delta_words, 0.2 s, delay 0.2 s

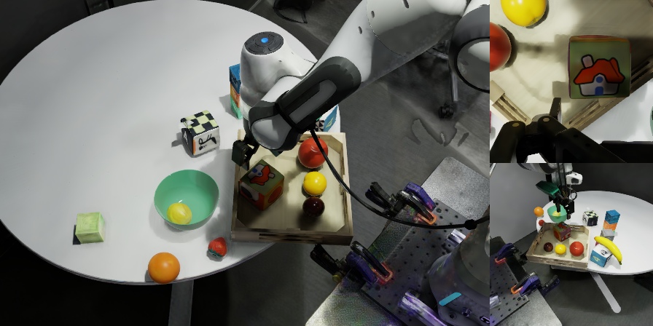R 33 961 671, 0 100 -2, -70 -1 -71, 87. Camera 1110, 0 83 56, 100 0 0

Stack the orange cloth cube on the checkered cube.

R right 11 down 4 near 14 tipaway 1 ccw 2 open 1
